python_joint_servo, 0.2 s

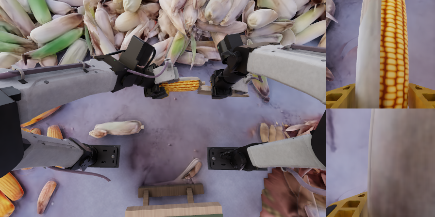R joints 12 98 52 -44 -3 102, 261 -203 103, -1 5 -100, -100 0 1, 25. L joints -35 98 50 -14 27 38, 266 -3 143, 10 -62 -78, -98 -17 1, 47. Camera 54 -5 660, 23 2 -97, 2 -100 -1
right.servo_j([0.205, 1.712, 0.902, -0.769, -0.048, 1.787])
right.gripper.move(0.025)
left.servo_j([-0.604, 1.704, 0.876, -0.236, 0.476, 0.663])
left.gripper.move(0.047)

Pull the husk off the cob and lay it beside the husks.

right.gripper.move(0.000)
left.gripper.move(0.066)
